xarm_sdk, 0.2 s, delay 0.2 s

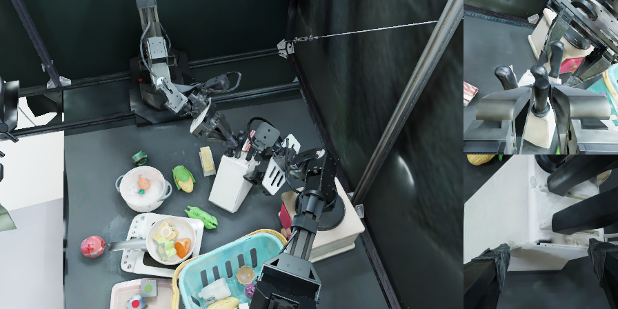R 180 105 126, -56 49 -66, 66 75 0, 47. L 145 166 162, 68 -53 -50, -28 -82 50, 11. Camera 13 -418 1034, 12 53 -84, 98 -22 0
right.set_servo_cartesian([179.8, 104.6, 126.2, -179.8, -48.4, 138.5])
right.set_gripper_position(676)
left.set_servo_cartesian([145.3, 165.8, 162.1, 135.3, -45.1, 16.3])
left.set_gripper_position(164)

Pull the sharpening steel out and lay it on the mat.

right.set_servo_cartesian([176.6, 105.2, 123.5, -179.7, -47.7, 138.7])
right.set_gripper_position(662)
left.set_servo_cartesian([148.9, 168.4, 168.4, 135.3, -45.1, 16.3])
left.set_gripper_position(0)
